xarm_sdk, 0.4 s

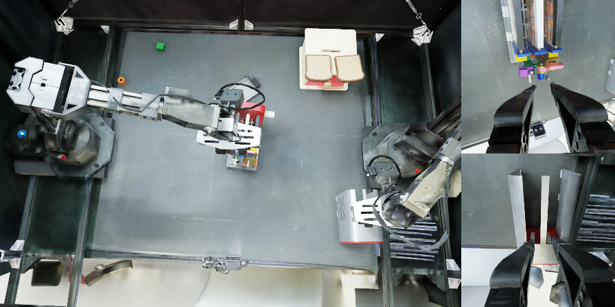R -192 -341 134, -1 2 -100, 6 -100 -2, 21. L -37 -5 163, 0 -26 -97, -9 -96 26, 17. Camera -277 1 1035, 26 2 -97, 4 -100 -1
right.set_servo_cartesian([-191.5, -341.1, 133.9, -179.0, 0.7, 3.3])
right.set_gripper_position(295)
left.set_servo_cartesian([-36.9, -4.7, 162.5, 165.0, -1.4, -5.0])
left.set_gripper_position(240)

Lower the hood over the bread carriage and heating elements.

right.set_servo_cartesian([-187.4, -341.9, 118.9, -180.2, -0.3, 1.8])
right.set_gripper_position(297)
left.set_servo_cartesian([-36.7, -4.7, 162.4, 165.0, -1.4, -5.0])
left.set_gripper_position(228)
